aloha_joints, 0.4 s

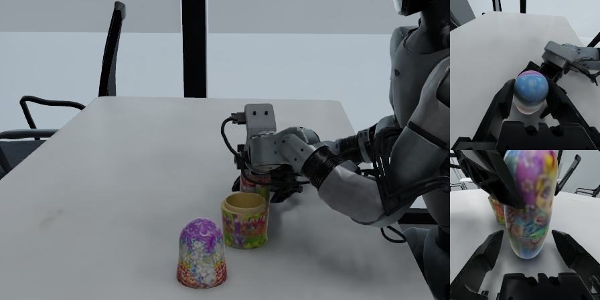R joints -18 -9 -17 25 2 -20 72, 276 -98 30, 54 83 -15, 84 -55 -2, 81. L joints -45 11 -27 -4 -3 43 -50, 277 -102 94, 14 -89 -42, -99 -15 0, 46. Camera 247 907 460, 8 -94 -32, -100 -8 0
[-0.783, 0.194, -0.478, -0.072, -0.045, 0.755, -0.880, 0.56, -0.311, -0.154, -0.288, 0.438, 0.029, -0.351, 1.260, 0.99]

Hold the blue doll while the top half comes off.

[-0.784, 0.194, -0.477, -0.071, -0.047, 0.757, -0.879, 0.02, -0.302, -0.149, -0.286, 0.424, 0.027, -0.347, 1.259, 0.42]
